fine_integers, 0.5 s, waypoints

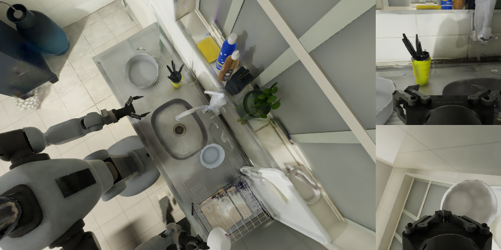R 333 -570 242, 68 -18 72, 65 -31 -69, 3. L 423 223 128, 96 -13 -25, -13 -99 0, 102. Camera 509 -86 1042, 6 8 -99, 85 -53 1
33285,-56954,24183,-5996,6773,-18466,293,42331,22295,12812,24179,-1581,18708,10180

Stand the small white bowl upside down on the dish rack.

32625,-57880,23486,-5005,7349,-18513,0,42331,22295,12812,24179,-1581,18708,10180
